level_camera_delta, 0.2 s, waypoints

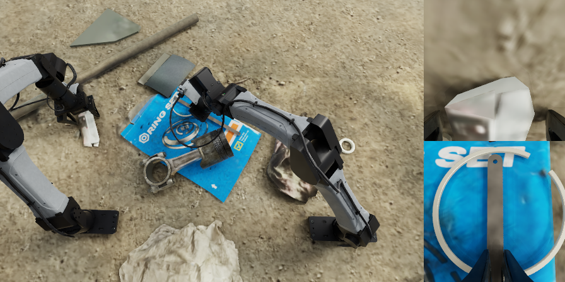R -67 696 339, -47 83 29, 52 0 85, 12. L -468 711 306, 8 98 -19, 92 0 39, 79. Camera 725, -1 96 29, 100 1 0

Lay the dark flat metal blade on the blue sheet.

R500500501500499499517 L498503498499501500495
